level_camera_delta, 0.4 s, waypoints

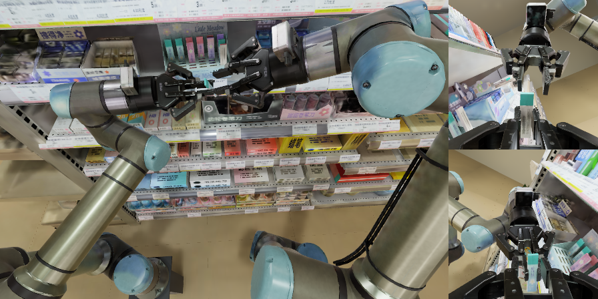R -11 303 372, -88 44 20, -2 -45 89, 32. L -39 339 396, 99 0 12, 11 42 -90, 16. Camera 1625, -1 83 56, 100 1 0

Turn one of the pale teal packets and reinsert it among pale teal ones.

R500500500500500500500 L503504496504514494484
